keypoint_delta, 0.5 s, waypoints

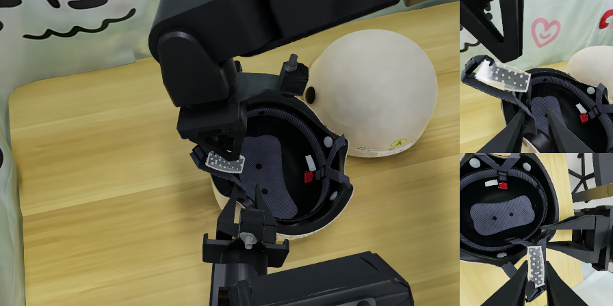R 2 474 162, 26 88 -39, -4 -39 -92, 19. L 22 534 118, 5 28 96, 100 4 -7, 25. Camera 726, 0 95 31, 100 0 0

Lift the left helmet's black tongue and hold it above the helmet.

R490506504520486484518493503 L498496496506500500497497501
